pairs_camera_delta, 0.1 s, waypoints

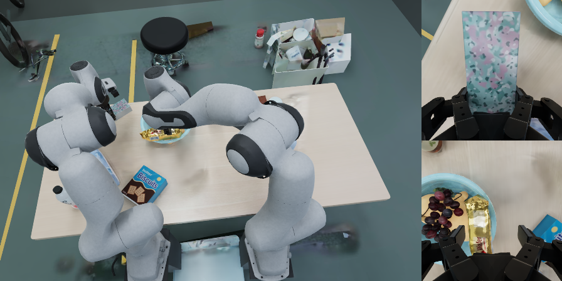R -183 -68 1145, 2 49 87, 4 87 -49, 76. L -498 -129 1277, 3 49 87, 63 67 -40, 56. Camera 1176, -2 -49 -87

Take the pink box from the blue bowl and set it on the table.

R: position x=-29 y=-4 z=+15 rotation rx=-0.4 ry=-0.3 rz=-1.6 grip=+1 | L: position x=-4 y=+13 z=+27 rotation rx=+0.3 ry=+0.1 rz=+0.4 grip=-39
